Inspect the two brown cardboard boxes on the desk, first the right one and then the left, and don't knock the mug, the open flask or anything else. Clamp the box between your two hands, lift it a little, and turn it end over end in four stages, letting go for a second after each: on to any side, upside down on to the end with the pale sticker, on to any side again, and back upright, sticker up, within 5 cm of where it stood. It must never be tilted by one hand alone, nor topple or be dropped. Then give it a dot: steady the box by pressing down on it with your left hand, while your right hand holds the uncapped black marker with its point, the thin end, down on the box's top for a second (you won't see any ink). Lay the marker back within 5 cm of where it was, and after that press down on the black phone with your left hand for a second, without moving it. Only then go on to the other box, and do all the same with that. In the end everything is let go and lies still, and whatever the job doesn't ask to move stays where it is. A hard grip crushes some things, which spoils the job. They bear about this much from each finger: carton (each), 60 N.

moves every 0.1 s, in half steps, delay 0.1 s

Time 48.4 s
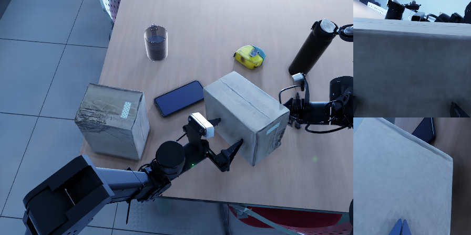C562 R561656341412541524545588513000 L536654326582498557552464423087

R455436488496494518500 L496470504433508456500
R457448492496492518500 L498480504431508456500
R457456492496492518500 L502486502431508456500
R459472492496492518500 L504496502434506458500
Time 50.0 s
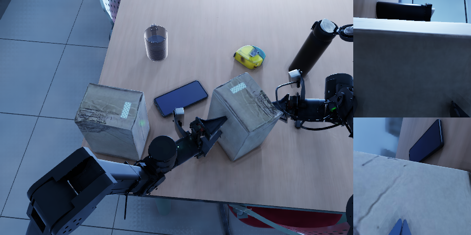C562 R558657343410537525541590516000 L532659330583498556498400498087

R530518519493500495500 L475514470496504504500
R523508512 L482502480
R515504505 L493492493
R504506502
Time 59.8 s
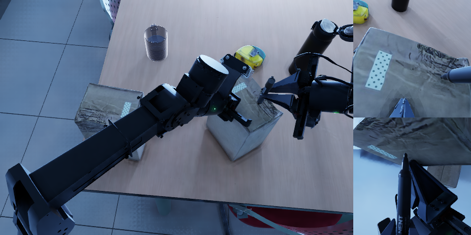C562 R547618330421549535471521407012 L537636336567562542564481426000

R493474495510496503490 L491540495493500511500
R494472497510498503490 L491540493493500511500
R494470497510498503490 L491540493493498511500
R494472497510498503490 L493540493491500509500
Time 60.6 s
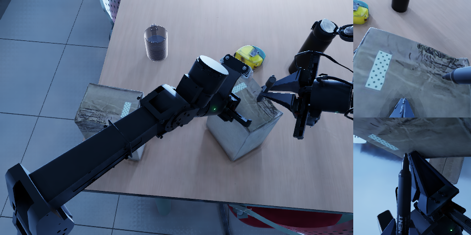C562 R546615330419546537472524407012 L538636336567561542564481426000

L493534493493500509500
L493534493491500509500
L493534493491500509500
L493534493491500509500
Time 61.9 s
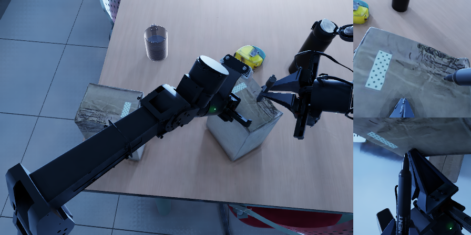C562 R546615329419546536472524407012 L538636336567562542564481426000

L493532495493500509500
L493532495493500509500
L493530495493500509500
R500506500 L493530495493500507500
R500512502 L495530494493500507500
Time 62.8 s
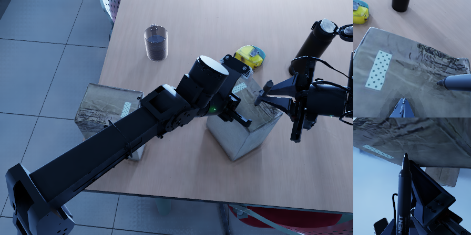C562 R546620329419546536472523407012 L538636336567562542564481426000

R506528501491504495490 L495530494493500507500
R506530501489506495490 L495530492493500507500
R506528501489506495490 L493530495493500509500
R506526501491506495490 L493532495493500509500
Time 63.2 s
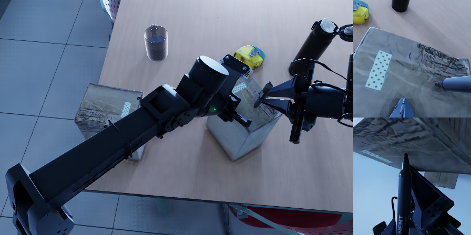C562 R546621329419547536472522407012 L538636336567562542564481426000

R506526501491504493490 L495530494493500507500
R506526501491504493490 L495530492493500507500
R506526501491504493490 L495532492493500507500
R506526501491506495490 L493532493493500509500
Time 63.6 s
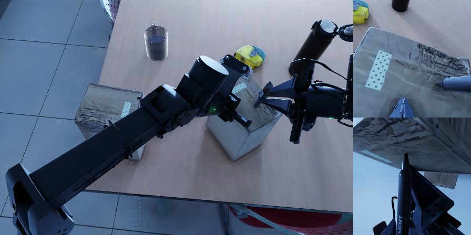C562 R546621329419547535472522407012 L537636336567562542564481426000

R506526499491506495490 L493530495493500509500
R506524501491504495490 L495530492493502509500
R506522501491504495490 L495530492493502507500
R506522501491504495490 L495530494493500507500
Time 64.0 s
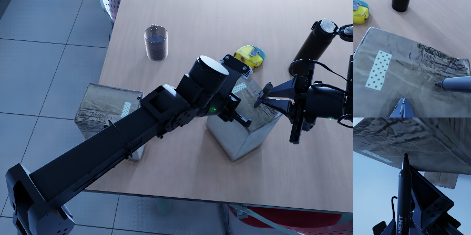C562 R546621329419546536472522407012 L537636336567562542564481426000

R506522501491504495490 L493532495493500507500
R506522501491504493490 L493532495493500509500
R506522499493504493490 L493532495493500509500
R506522499493504495490 L493530495493500509500
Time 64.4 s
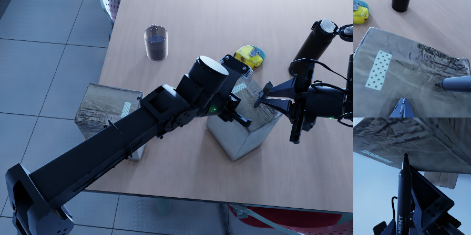C562 R546621329419547535472522407012 L537636336567562542564481426000

R506522501493504495490 L495530494493500507500
R506522501493504495490 L493530495493500507500
R506522501493504495490 L493530495493500507500
R506522501493504495490 L493532495493500509500
R506514501493504495490 L493526495495500509500
R506508501493504495490 L495520494495500507500
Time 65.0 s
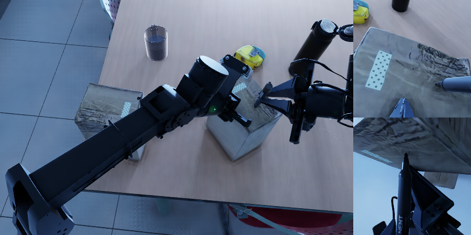C562 R546621329419547536472522407012 L537636336567562542564481426000

R504492502498504496490 L498506496494500505500
R504474502 L500492498496500502500
R502454502506500495490 L500476498
R498436500516494498490 L500458500500498498500
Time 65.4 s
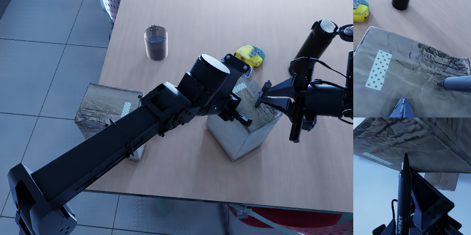C562 R546620329422551535471520406012 L537636336565564541565481426000

R502434502531488491490 L495450507497492492500
R511444505542484480490 L492440517499486486500
R534476517553478463490 L479446536494476484500
R551498527560474452490 L469456549492470485500
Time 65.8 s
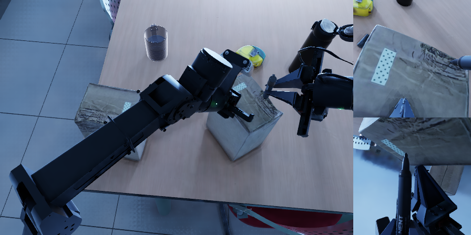C562 R549615331427556539478535409012 L536633336563566541569478431000

R576522541559472444490 L454476563489464487500
R587530548557468440490 L450484567487464489500
R593544549550464439490 L448496567487464491500
R593552549544462439490 L448508563487464491500
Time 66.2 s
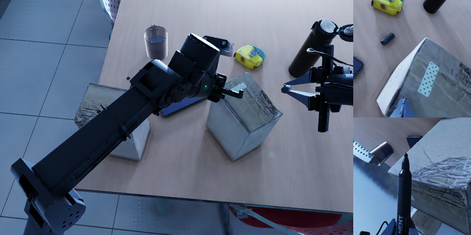C562 R564624338443569546509560421012 L526634346554570546581470450000

R589560548540460440490 L451522559487466493500
R585564550536458438490 L457528556485468493500
R579572549532454435490 L463538550485468493500
R575580547528452433490 L464546546483466496500
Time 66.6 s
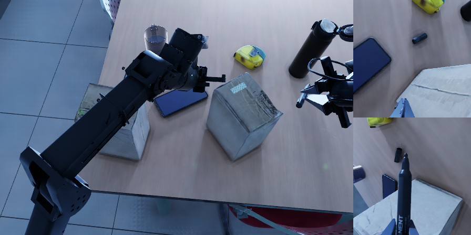C562 R582641344463581545550559436012 L516645356543577547590466473000

R565584544522448432490 L468552539488468499500
R561584544519446430490 L469558537488470503500
R548574540514450436490 L477550532495476507500
R538564537513454445490 L481544528499480508500
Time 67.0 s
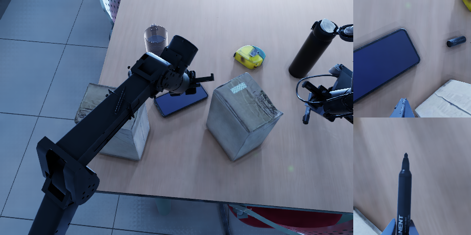C562 R595663348487591540586530458012 L509661360530585542595469495000

R521536534512464461490 L488520521507488505500
R515516531512474475490 L496502520510492503500
R505492528513484489490 L504484520512496499500
R496482524514490499490 L508472519512498495500
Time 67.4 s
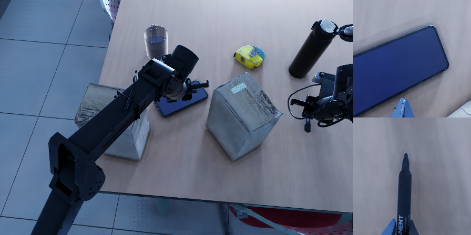C562 R600674349502593537597508476012 L505671361520589541597477503000

R492476523512494503490 L510470517511498493500
R492474523513494505490 L510468517509498493500
R493486529513494505490 L510468517509498493500
R493500533513496505490 L508470515509500493500
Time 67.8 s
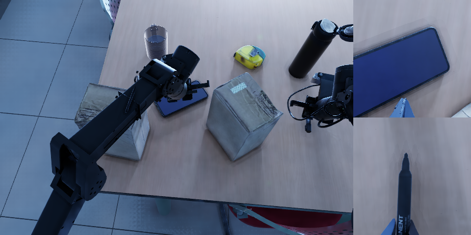C562 R600675350503592538597506478012 L505670362519588542597477503000

R497526536510496503490 L505480512508500495500
R497542536508498503490 L503482508506500495500
R497538534510498503490 L503482506
R497528532510498503490 L500488504
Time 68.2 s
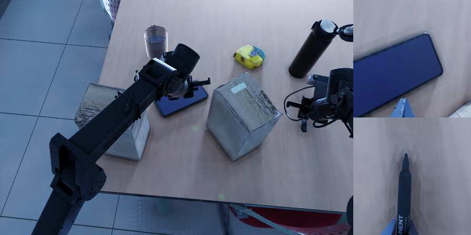C562 R600683353503592539597506478012 L506668363521587545597475503000

R497512528510498503490 L500496502
R496504524508496503490
R496500517506496503490
R493500511505498506490
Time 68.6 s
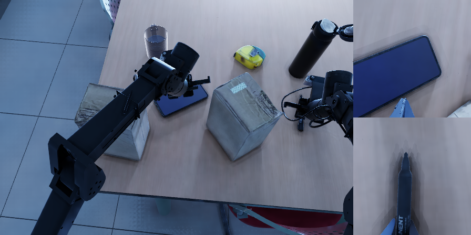C562 R601686356503591541598506479012 L506668364521587545597475503000

R493500509505498506490
R493500507505498506490
R493500507505498506490
R493500507503498506490
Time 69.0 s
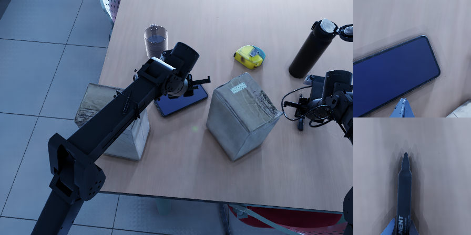C562 R601686357503591542598507479012 L506668364522586545597474503000

R494500505
R494500503
R494500501
R496500500
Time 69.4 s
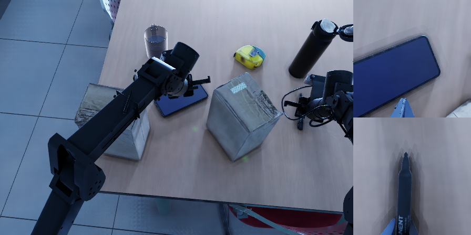C562 R601686357502590543598508479012 L506668364522586545597474503000

R496500500
R496500500
hold
hold
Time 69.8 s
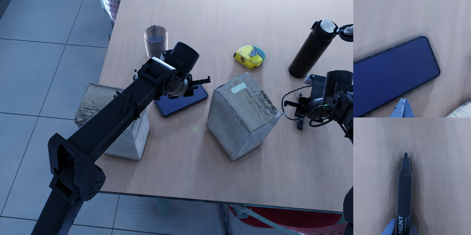C562 R601686357501590543598509480012 L506668364522586545597474503000

hold
hold
R498500500500500500525
R500500500500500498525
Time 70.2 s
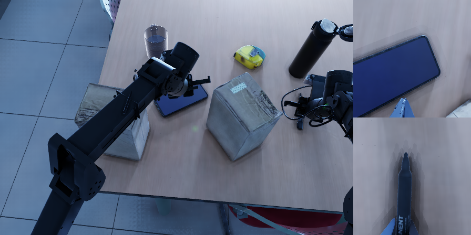C562 R600686358500590543598509480014 L506668364522586545597474503000

R502500500500500498519
R514502497499502494500
R514502497
R514502497
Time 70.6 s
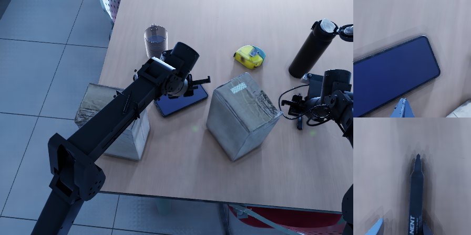C562 R598686358498590544598511482035 L506668364522586545597474503000

R514502497
R514490495 L500502500
R514476495 L498504500500500504500
R510448483 L492522505503500512500
R508420475 L485542508504502522500
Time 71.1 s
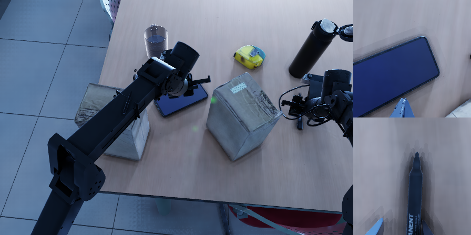C562 R598685357499591542598510481035 L506667364521586546597475503000

R503398472506502497500 L481570508507504531500
R499394470508502497500 L478586506505504536500
R499422472 L482582506505504530500
R500444478 L486572503504502524500
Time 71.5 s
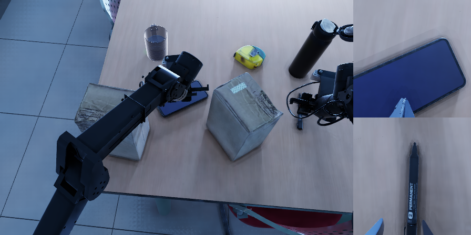C562 R598672351500591541598509480035 L503677365508586550600490500000

R503466490 L490558499502502516500
R504472500 L493552495497502510500
R505476506506500497500 L495544490495502509500
R505476506506500497500 L493540489493502507500
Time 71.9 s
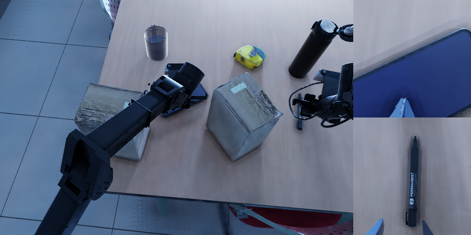C562 R598669348499592540598509480035 L502685366503586550600497499000

R505476508506500497500 L493536487493502507500
R505474510508500497500 L490538485491502507500
R505480508506500497500 L490538485491502507500
R505488506 L490538485491502507500
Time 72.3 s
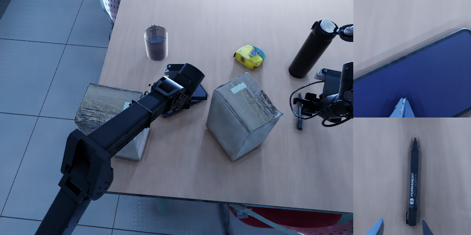C562 R598667348500591541598509480035 L502685366502586551600498499000

R502494504 L490536485491502507500
R500496502 L492536485491502507500
R500496502 L492538485489502507500
L490538485489502507500
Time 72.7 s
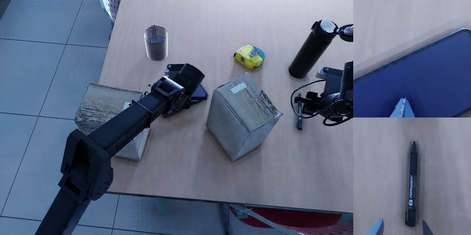C562 R598666348500591542598509480035 L502685366502586551600498499000

L490534485491500507500
L492532485490500505500
L492532485490500505500
L494532484490502505500
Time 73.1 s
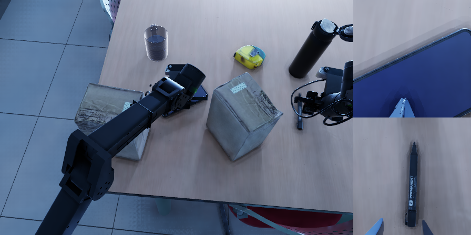C562 R598666349500591542598509480035 L502685366501586552600499499000

L492532485490502505500
L492532485490500505500
L494532484490500503500
L494532484490502503500
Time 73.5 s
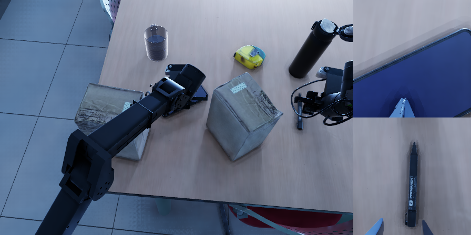C562 R598666349500591542598509480035 L502685366501585552600499499000

L494532484490502505500
L494532484488502505500
L492532485488500505500
L492532485490500503500
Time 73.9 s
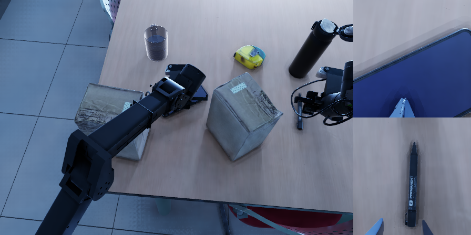C562 R598666349500591542598509480035 L502685366501585552600499499000

L494532484490502503500
L494532484490502503500
L492532485488500503500
L494532484488502503500
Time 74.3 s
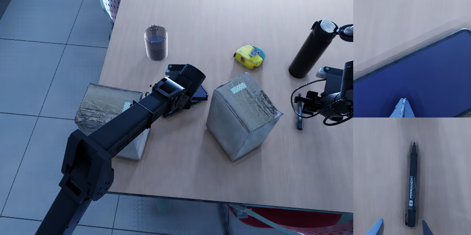C562 R598666349500591542598509480035 L502685366501585552600499499000

R500500500500500500540 L495526486490502503500
R500500500500500500540 L497520490492500503500
R500500500500500500536 L499502494496500500500
R500500500500500500517 L500486498500500498500
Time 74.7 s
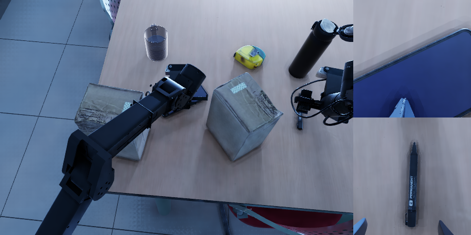C562 R598666349500591542598509480072 L502685366501585552600500499000

R496496500502500502507 L500464502
R494492501 L498442504500500496500
R484480502507496505500 L491430509501500492500
R476472500511494507500 L485436508497502490500
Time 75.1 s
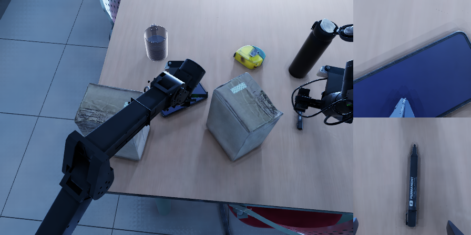C562 R598664349500590544598509480084 L502681366503587550600498498000

R462452504517490512500 L475438510493504487500
R450438507522488516500 L467438515492506483500
R430424505528482519500 L453448515488510477500
R418416502532476519500 L445446515485514471500
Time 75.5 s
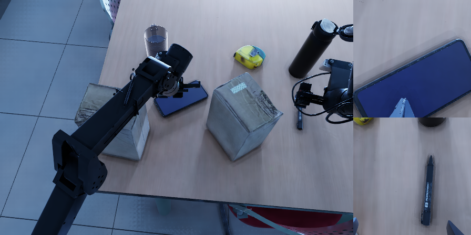C562 R592654349492584554598517488084 L496674367511590543599489497000

R400410500538468514500 L433444516485516465500
R389410497541464508500 L425448513484516461500
R376420490544458498500 L420452506488518457500
R370430486547456487500 L418456502490518455500
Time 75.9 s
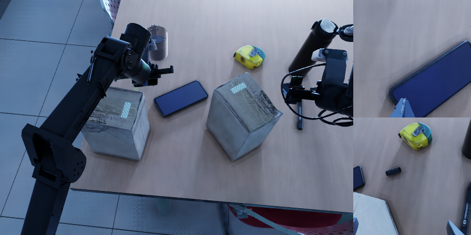C562 R574637348476568569597523511084 L481668370532590529595468493000

R364450483548452475500 L417460498493516452500
R361462479551450467500 L419464490495516452500
R365482477554452461500 L422466481500514456500
R369494474558452456500 L426466479504514457500
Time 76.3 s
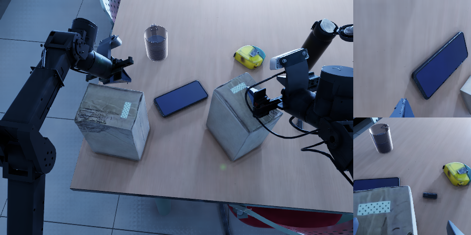C562 R548628342462551577590501544084 L463666369558579519581443492000

R373508476560452452500 L431468473508512461500
R377516476562452452500 L436470466510512463500
R383528477564452454500 L442470461515510468500
R387538479566452455500 L448470457517510472500
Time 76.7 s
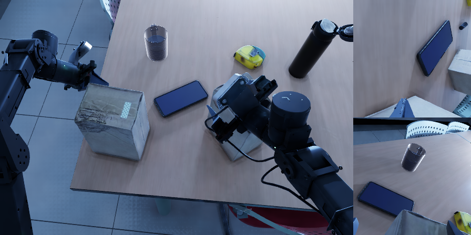C562 R524631336449536578566458563084 L448664363575564516566426489000

R394550480568452457500 L455472452522510476500
R395556478569450461500 L459474448524510478500
R403558477571448465500 L464476443526510481500
R407560477571446469500 L466478439529508483500
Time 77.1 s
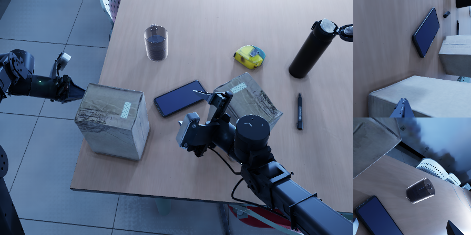C562 R505642332432521571531421553084 L439663353584552517554419479000

R417560474572450475500 L472478438529506485500
R425560471572452479500 L474478442527504487500
R439548474565462486500 L481480454525502490500
R452540477555468491500 L484482463521500490500
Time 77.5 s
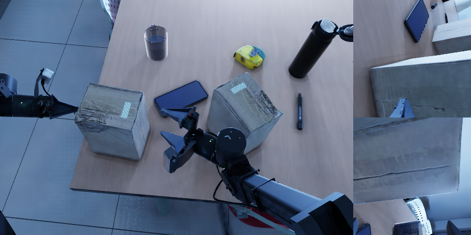C562 R491655328415507553505402521084 L433663341588543521548418468000

R468524483538480496500 L492482477517500492500
R481518486524486498500 L495482488512500495500
R489508491512494499500 L500482498510500497500
R495508494 L502482502506500495500
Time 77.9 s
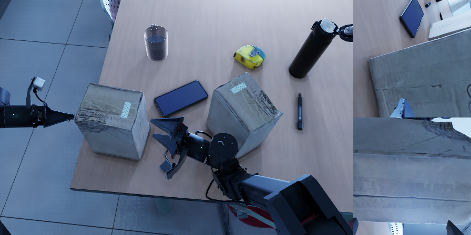C562 R486659326410499543501400499084 L431662337589539524546419462000

R495508494 L502482504506500495500
R498508496 L502484504
R498510496 L502486504
R498510496 L500486504
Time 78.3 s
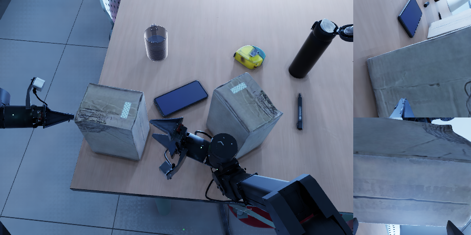C562 R485659326409498542501400497084 L431662336589538524545419461000

R498508496 L500488504
R498504496 L500490502
L500494500
hold
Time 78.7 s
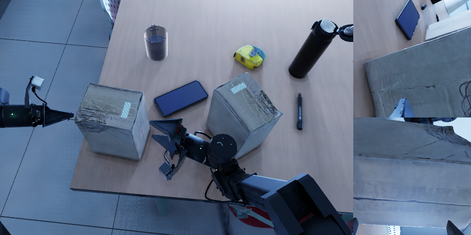C562 R485659326409498542501400498084 L431660337590537524544419460000

hold
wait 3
R492500503 L518500498
R482500504 L534502497
R475500506 L548502493
